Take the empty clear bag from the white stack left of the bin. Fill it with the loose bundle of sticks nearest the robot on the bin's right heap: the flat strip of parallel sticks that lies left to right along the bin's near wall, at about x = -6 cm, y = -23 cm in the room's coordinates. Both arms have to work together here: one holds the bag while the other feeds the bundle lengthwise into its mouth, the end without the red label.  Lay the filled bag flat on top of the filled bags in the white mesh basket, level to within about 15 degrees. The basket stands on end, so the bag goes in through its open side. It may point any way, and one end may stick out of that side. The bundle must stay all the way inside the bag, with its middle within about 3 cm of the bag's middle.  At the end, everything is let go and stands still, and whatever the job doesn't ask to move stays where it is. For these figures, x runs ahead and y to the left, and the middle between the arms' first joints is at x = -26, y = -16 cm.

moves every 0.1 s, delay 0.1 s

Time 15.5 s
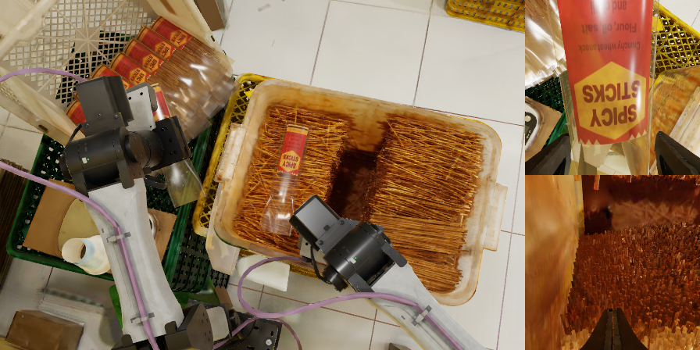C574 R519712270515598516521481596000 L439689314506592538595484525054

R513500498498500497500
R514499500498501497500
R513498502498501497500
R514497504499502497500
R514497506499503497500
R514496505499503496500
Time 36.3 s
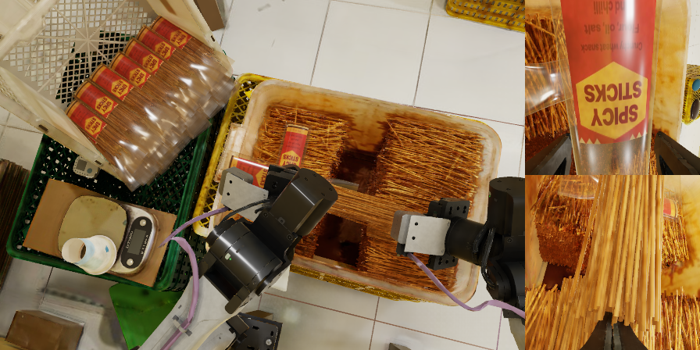C574 R531694282431561539518462591000 L490687295508579561529439574053

R471482513504499509500
R471483513504498510500
R472483513504498511500
R473486512503498511500
R476491510502498509500
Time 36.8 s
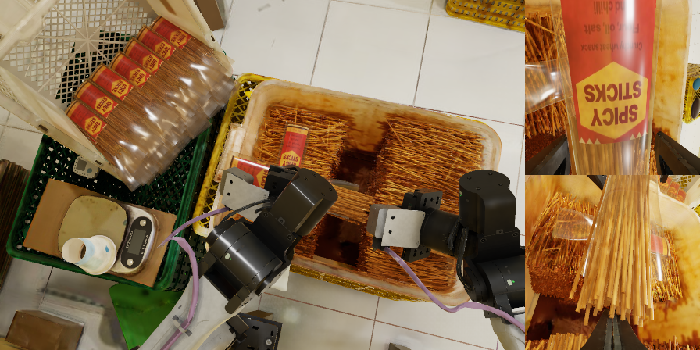C574 R520690285424553538517460590000 L490687295508579561529440574053

R479494509501499507500
R482495508500499505500
R483496508500500505500
R489497506500500504500
R493496505
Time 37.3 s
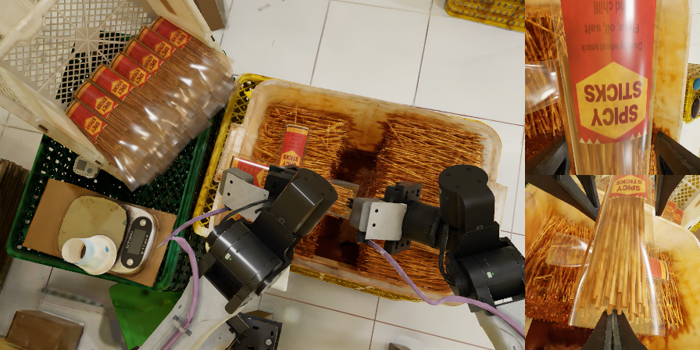C574 R513688287420547537518460590000 L490687295508579561529440574053

R495497503
R495497503
R506497499500501500500
R516496495500502498500
R525495491499503496500
